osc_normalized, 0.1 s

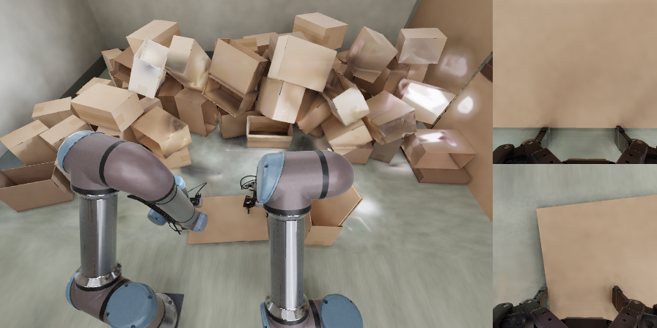R 476 -64 16, -20 8 -98, 12 99 6, 88. L 437 278 1, 0 0 -100, -100 -9 0, 88. Camera -116 -35 1074, 66 3 -75, 5 -100 0

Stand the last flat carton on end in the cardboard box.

[-0.006, 0.005, 0.044, -0.006, 0.111, 0.011, -1.00, 0.000, 0.000, 0.000, 0.000, 0.000, 0.000, -1.00]
